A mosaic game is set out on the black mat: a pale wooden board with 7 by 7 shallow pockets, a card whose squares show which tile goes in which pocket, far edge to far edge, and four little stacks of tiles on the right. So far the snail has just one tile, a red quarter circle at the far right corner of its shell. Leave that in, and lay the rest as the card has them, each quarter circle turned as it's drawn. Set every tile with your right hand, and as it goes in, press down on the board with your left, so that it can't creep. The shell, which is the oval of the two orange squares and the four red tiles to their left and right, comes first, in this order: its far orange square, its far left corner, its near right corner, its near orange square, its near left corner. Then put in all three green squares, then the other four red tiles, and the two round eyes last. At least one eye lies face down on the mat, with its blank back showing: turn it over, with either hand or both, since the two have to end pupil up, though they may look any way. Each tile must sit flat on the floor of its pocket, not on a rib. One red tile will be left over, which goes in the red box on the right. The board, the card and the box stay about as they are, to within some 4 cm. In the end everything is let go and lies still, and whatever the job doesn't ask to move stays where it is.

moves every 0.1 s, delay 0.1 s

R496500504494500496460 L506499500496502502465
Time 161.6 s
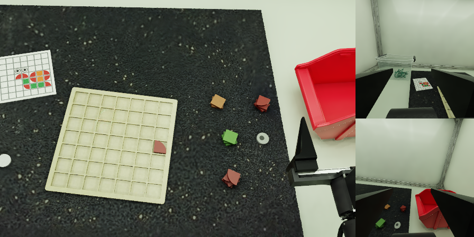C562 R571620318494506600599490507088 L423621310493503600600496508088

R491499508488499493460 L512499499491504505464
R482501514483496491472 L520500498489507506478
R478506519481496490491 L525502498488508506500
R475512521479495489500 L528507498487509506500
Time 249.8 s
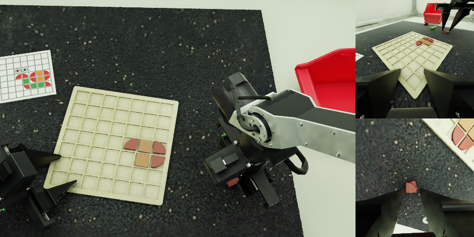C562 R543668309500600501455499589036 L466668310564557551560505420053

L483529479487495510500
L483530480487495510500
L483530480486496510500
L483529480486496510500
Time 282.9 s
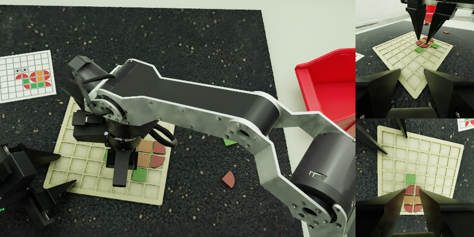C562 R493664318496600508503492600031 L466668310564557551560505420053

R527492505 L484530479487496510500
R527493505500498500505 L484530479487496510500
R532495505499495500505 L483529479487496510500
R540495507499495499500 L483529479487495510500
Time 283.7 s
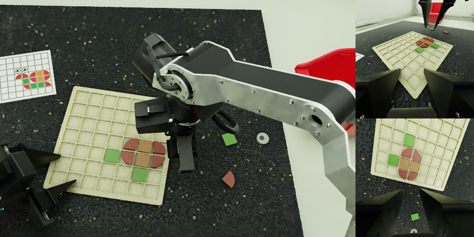C562 R516661323498600505488495599036 L466668310564557551560505420053

R528499505 L484530479487496510500
R527500505500498500500 L484530479487496510500
R529502505500495500500 L484529479487496510500
R532503505499496499500 L483529479487495510500
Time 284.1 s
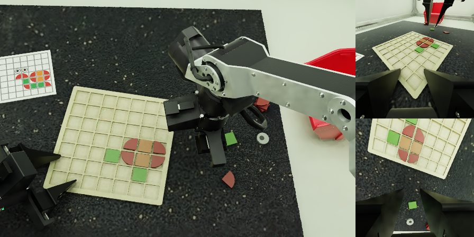C562 R528662325499600503481496598036 L466668310564557551560505420053

R526502504499498499500 L483530479487495510500
R520503504499497500500 L484530479486496509500
R516503503500496500500 L484530479486496509500
R514504502500497500500 L484530479486496509500
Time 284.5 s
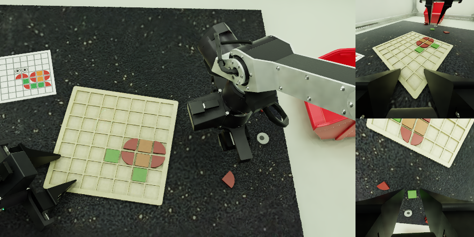C562 R537663327500600502475498597036 L466668310564557552560505420053

R511503502500498500500 L484530479486496509500
R509502502500498500500 L484530479486496509500
R507502502 L484529479487496509500
R504504501499498499500 L484530479487496510500
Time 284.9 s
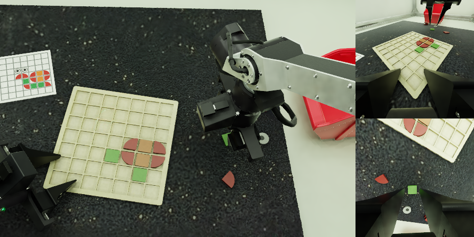C562 R540664328500600502471498596036 L466668310564557551560505420053

R502507500499496499500 L484530479487496510500
R501507500499496499500 L483530479487496510500
R501505500 L483530479486495510500
R501503500 L484529479487496509500
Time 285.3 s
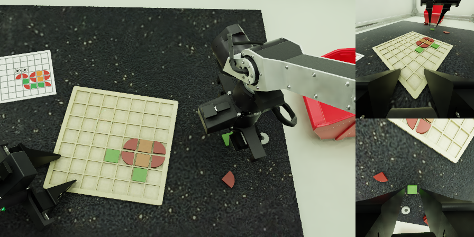C562 R541666328500600501467499595036 L466668310564557551560505420053

L484529479487496509500
L484530479487496510500
L484530479487496510500
L484529479487496509500
L483529479487496509500
L484529479487496510500
R501503500 L484530479487496510500
R502506501 L484530479487496510500
R502508500 L483529479487496509500
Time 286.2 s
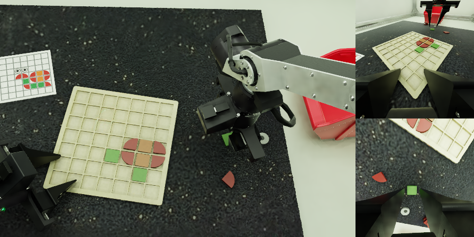C562 R541667328500600501467499594036 L466668310564557551560505420053

R502507499 L483530479487496509500
R502506499 L484530479487496510500
R501506499 L484529479487496510500
R501505500 L483529479487496510500
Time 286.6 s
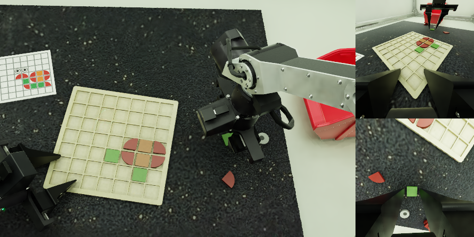C562 R541669328500600501467499594036 L466668310564557551560505420053

R501503499 L483530479486495510500
L484530479486496510500
L484530479486496510500
L484530479487496510500
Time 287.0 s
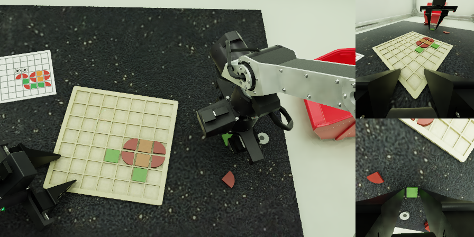C562 R541670328500600501467499594036 L466668310564557551560505420053

L484530479487496510500
L483530479487496510500
L483529479487495510500
R500500500500500500481 L484530479487496510500
R500500500500500500481 L484530479487496510500
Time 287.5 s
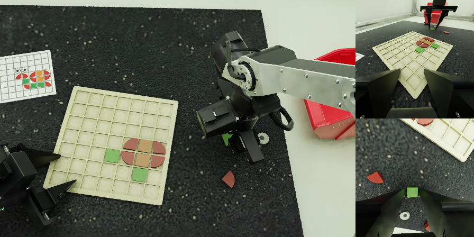C562 R541670328500600501467500594032 L466668310564557551560505420053

R500499500500500500489 L484529479487496509500
R500500500500500500493 L483530479486496509500
R500500500500500500493 L484530479486496509500
R500500500500500500493 L484530479487496510500
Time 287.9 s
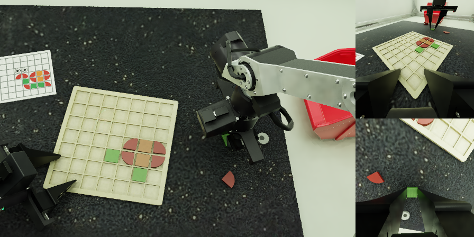C562 R541670328500600501467500594024 L466668310564557551560505420053

R500494500 L484530479487496510500
R500488500500500500504 L484529479487496510500
R490483498501504501500 L483529479487496510500
R479480497503507502490 L483530479487495510500
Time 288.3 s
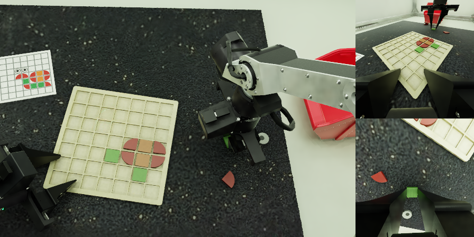C562 R542669327501600499469501595024 L466668310564557551560505420053

R467482494503506502490 L484529479487496510500
R462485492503505501504 L484529479487496510500
R460487491503504501500 L483530479486496509500
R474491494 L484530479486496509500
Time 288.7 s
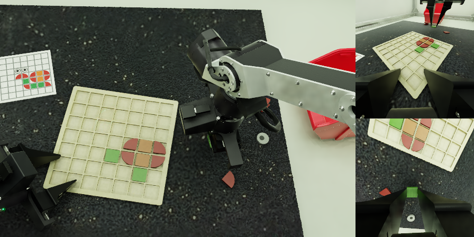C562 R531663324499600501480499598024 L466668310564557551560505420053

R474494494502501501500 L484530479486496509500
R469496492501505501500 L484530479487496510500
R460496489502504501500 L484529479487496510500
R474498492 L484529479487496510500
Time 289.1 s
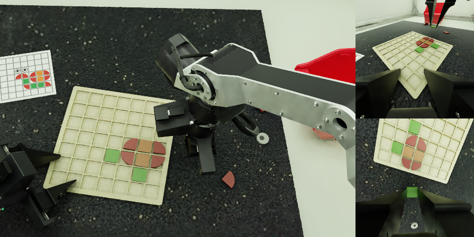C562 R520661321497600504487496599024 L466668310564557551560505420053

R474500492501502500500 L483530479487496510500
R469501491501505501500 L483530479487496510500
R460502488501504501500 L484530479487496509500
R473502492 L484529479487496509500
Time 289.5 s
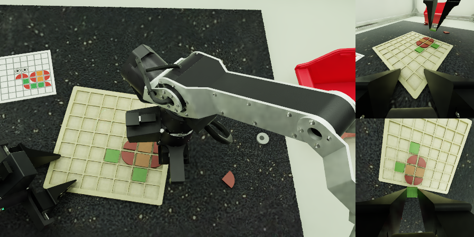C562 R509661317497600505493495600024 L466668310564557551560505420053

R474505493501502500500 L484530479486496510500
R473507492501505500500 L484530479486496510500
R469507490501504501500 L483530479486496510500
R475506492 L484530479487496510500
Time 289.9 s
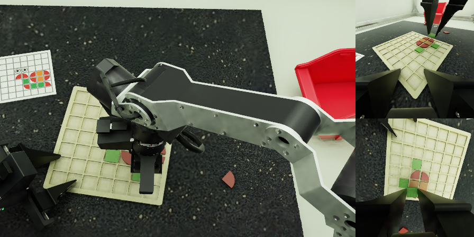C562 R500662314496600506500494600024 L466668310564557551560505420053

R481507495501503501500 L484530479487496510500
R484508496501504501500 L484529479487496510500
R486508496501504500500 L483529479487495510500
R488506497501503500500 L483530479487495510500
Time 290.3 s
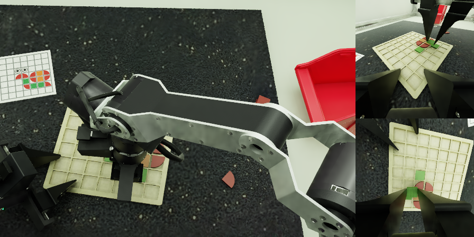C562 R493665311495600507506493600024 L466668310564557551560505420053

R490504497 L484530479487496509500
R494505499501502501500 L484530479486496509500
R496507500502504501500 L484530479486496509500
R499507500501504501490 L484530479486496509500
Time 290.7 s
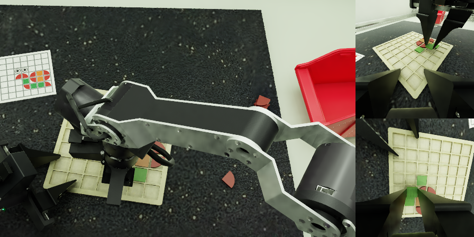C562 R490666311494599509510492599024 L466668310564557552560505420053

R501507496500501500504 L484530479486496509500
R502506495 L484530479486496510500
R501503496 L484530479486496510500
R500502497500500500490 L484530479486496510500
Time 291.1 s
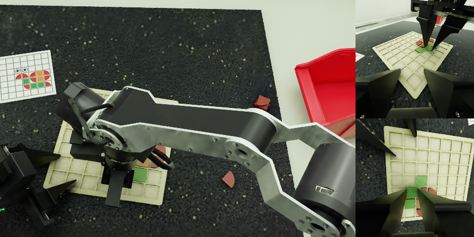C562 R490668311494599510512491599024 L466668310564557551560505420053

R500502497 L484530479487496510500
R500502497500500499504 L484530479487496510500
R500502497 L483529479487496510500
R500502497 L483529479487496510500
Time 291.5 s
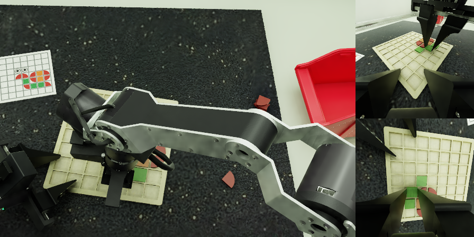C562 R490668311493599510513491599024 L466668310564557551560505420053

R500502498499500499490 L484530479487496510500
L484530479486496509500
R500500500500500500504 L484529479487496509500
L484529479487496509500
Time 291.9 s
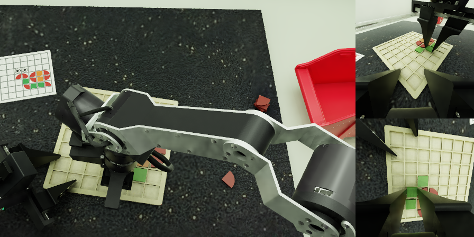C562 R490669310494599510513491599024 L466668310564557551560505420053

R500500498 L484530479487496510500
R501499495500500500490 L484530479487496510500
R502499495500500500504 L484529479487496509500
R503500496 L483529479487496509500
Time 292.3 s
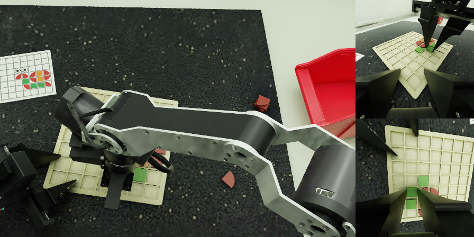C562 R490669310494599510513491599024 L466668310564557551560505420053

R503500498 L484530479487496510500
R503500498500500500490 L484530479487496510500
R502500499 L484529479487496510500
R502500499500500500504 L483529479487496510500
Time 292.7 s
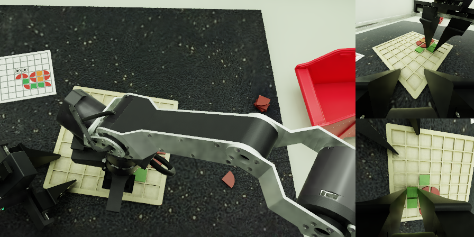C562 R491669309494599511513490599024 L466668310564557551560505420053

L483530479487496510500
L484530479486496509500
L484530479487496509500
L484530479487496509500
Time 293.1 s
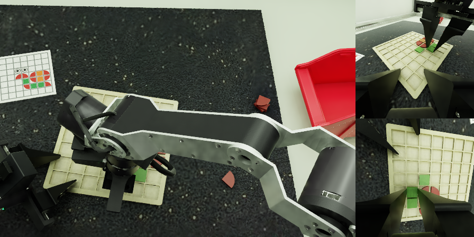C562 R491669309493599511513490599024 L466668310564557551560505420053

L484530479486496510500
L484530479486496510500
L484530479486496510500
L483530479487496510500
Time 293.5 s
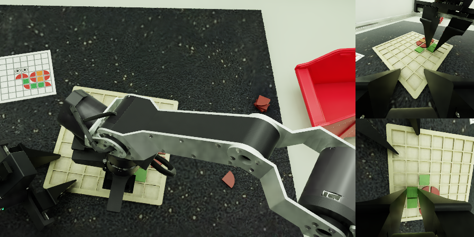C562 R491669309493599511513490599024 L466668310564557551560505420053

L484530479487496510500
R500500500499500499508 L484530479486496510500
L484529479487496510500
R500500500499500499514 L483530479487496510500
R499501500500500500507 L483529479487496510500
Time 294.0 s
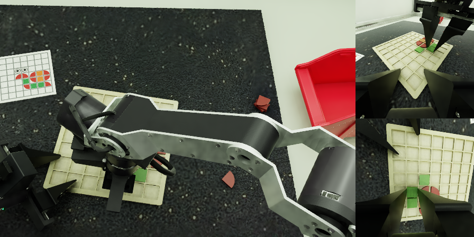C562 R491669309494599510513490599026 L466668310564557551560505420053

R497500502 L484529479487496510500
R494499503 L484530478487496510500
R496498503 L484530479487496509500
R497498502 L483529479487495509500
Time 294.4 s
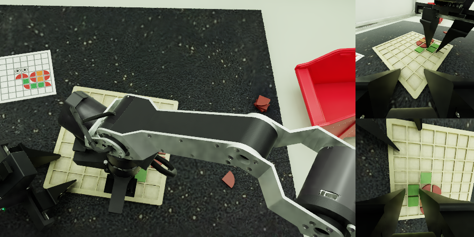C562 R492669309496599510513491599031 L466668310564557551560505420053

R498499501 L484530479486496510500
R498493501 L484530479486496510500
R499487501 L483530479486496510500
R509485500499504500500 L483530479486496510500
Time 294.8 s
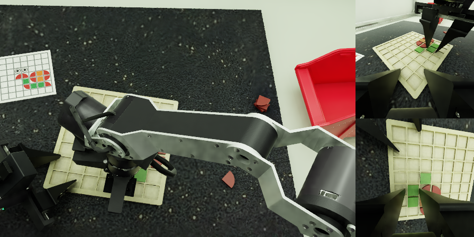C562 R492669309496599510513491599031 L466668310564557551560505420053

R517483500498509501500 L484530478486496510500
R529485500498511501500 L484530479487496509500
R538487500498511500500 L484530479487496509500
R536489499499510500500 L484529479487496510500
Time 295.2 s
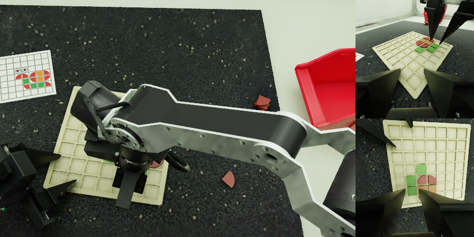C562 R498664309496600508523493597031 L466668310564557551560505420053

R536491499499510500505 L484529479486496510500
R538493499499510501505 L483530479486495510500
R537494499499510501500 L484530479487496509500
R537495499499511500500 L484530479487496509500
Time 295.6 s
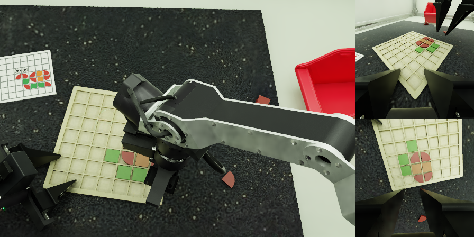C562 R512662309498600506535495594035 L466668310564557551560505420053

R537497499499511500500 L483530479487496509500
R536498499498510500500 L484530478486496510500
R535500499498510500500 L484530478486496510500
R532502499499509500500 L483530479486495510500
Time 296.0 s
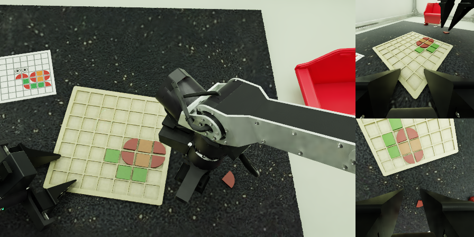C562 R526661309499600504547497588036 L466668310564557551560505420053

R529503498499508500500 L483530479486496510500
R522502499500506500500 L484530478486496510500
R518502500500507500500 L484529479487496510500
R514503500499507500500 L483530479487496510500
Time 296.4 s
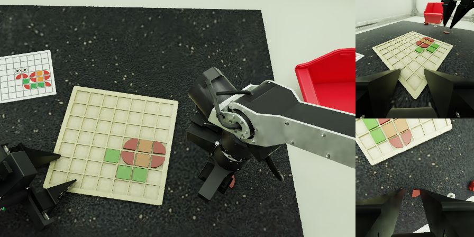C562 R535663309500600502555498583036 L466668310564557551560505420053

R512504499499507500500 L483530479487495509500
R510504499499506500500 L484529479487496509500
R509503499499505500500 L484530479486496510500
R506502500500503500500 L484530478486496510500
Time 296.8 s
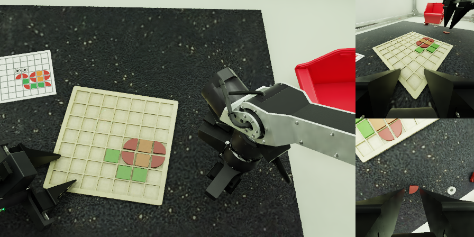C562 R540664308500600501562499579036 L466668310564557552560505420053

R503504500500504500500 L483530479486496510500
R501506500499506500500 L483530479486496510500
R502507500499506499500 L484530478486496509500
R502505499499503499500 L484529479487496509500
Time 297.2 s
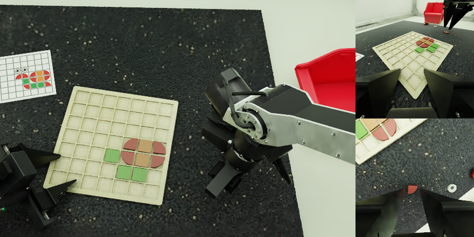C562 R540665309500600501566499575036 L466668310564557551560505420053

R502503499 L484529479487496510500
L484530479487496510500
L483530479487496509500
L483529479487496509500
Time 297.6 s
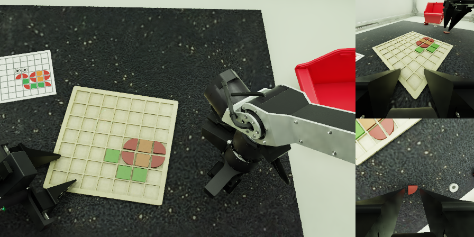C562 R540666309500600500567499574036 L466668310564557551560505420053

L484530479487496510500
L484530478487496510500
L483529479487495510500
L483529479487495510500
L483530479486496510500
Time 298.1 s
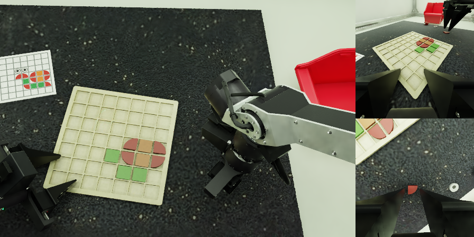C562 R541666309501600500568500574036 L466668310564557551560505420053

L484530479486496509500
L484530478486496509500
L484529479487496509500
L484530479487496509500
R500503500 L484530479487496509500
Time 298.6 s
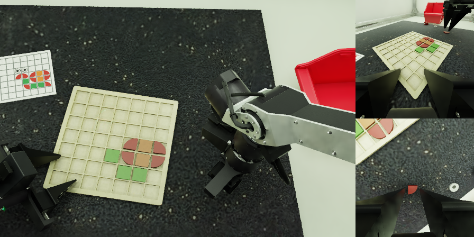C562 R541666309501600500568500574036 L466668310564557551560505420053

R500506501 L484530478486496510500
R501508500 L484530478486496510500
R501507500 L483530479486496510500
R501506499 L484530479486496510500
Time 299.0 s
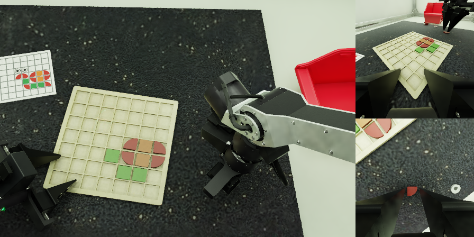C562 R541668309500600500568499573036 L466668310564557552560505420053

R500506500 L484530478486496510500
R500504500 L484530478486496510500
L483530479486496510500
L483530479487496509500
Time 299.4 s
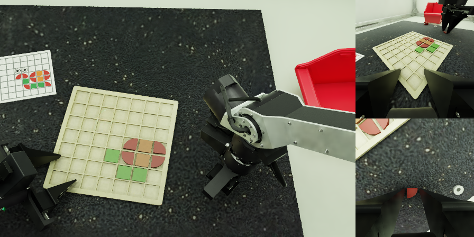C562 R541670309501600500568499573036 L466668310564557551560505420053

L484530478487496509500
L484529478487496510500
L484530479486496510500
L483530479486496510500
